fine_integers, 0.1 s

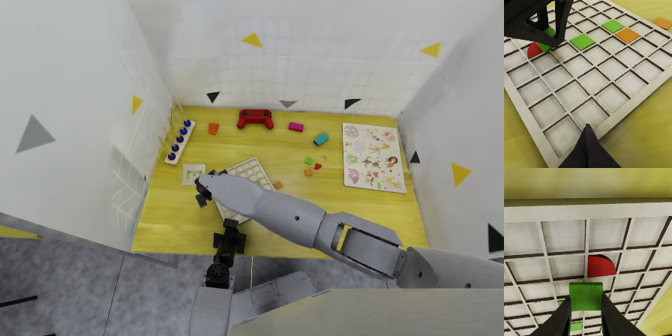R 511 16 38, 20 -26 -95, 97 18 15, 24. L 389 36 23, 74 -43 -51, -50 -86 -1, 0. Base. Head -17 64. Camera 178 37 886, 42 -13 -90, -31 -95 -1
51080,1639,3775,18301,21421,-1018,2417,38926,3619,2257,24442,-6625,13904,0,0,0,0,-3047,11249

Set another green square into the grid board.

50720,2186,3635,18390,21463,-955,2277,38659,3717,2086,24698,-6652,13612,0,0,0,-5,-3047,11256
